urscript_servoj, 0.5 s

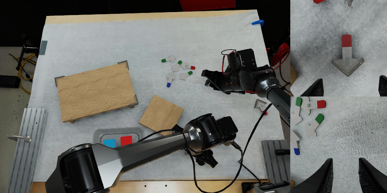R joints 12 90 -52 34 -16 19, 351 -166 70, 29 33 -90, -25 -88 -40, 29. L joints -68 109 -82 68 -1 -32, 137 -78 59, 1 -1 -100, -72 -70 0, 60. Camera 18 48 837, 36 2 -93, -1 -100 -2
servoj([0.2039, 1.5762, -0.9082, 0.5971, -0.2794, 0.3285]) # right
rq_move(181) # right
servoj([-1.1895, 1.9073, -1.4229, 1.1948, -0.0091, -0.5583]) # left
rq_move(102) # left

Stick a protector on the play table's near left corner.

servoj([-1.1887, 1.9333, -1.3658, 1.1123, -0.0089, -0.5567]) # left
rq_move(101) # left
